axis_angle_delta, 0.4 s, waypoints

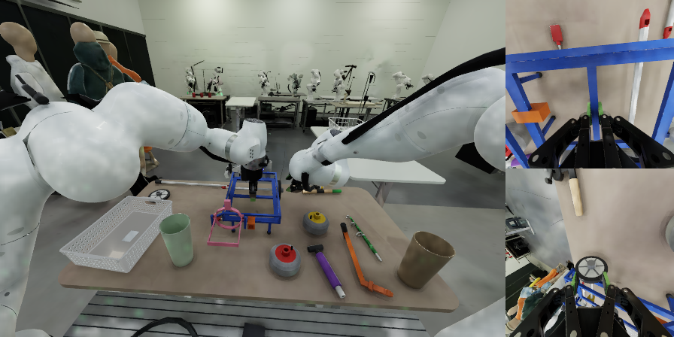R 617 -155 116, 47 31 -83, -87 -1 -50, 50. L 559 3 74, 6 1 -100, 100 2 6, 15. Camera -102 -27 571, 88 4 -47, 6 -100 1

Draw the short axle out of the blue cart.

right position: 0.9 0.4 -1.7; rotation: -0.12 0.27 0.95 0.6; gripper: 5.0
left position: 0.0 0.0 0.0; rotation: -0.09 0.99 -0.08 0.1; gripper: 0.0
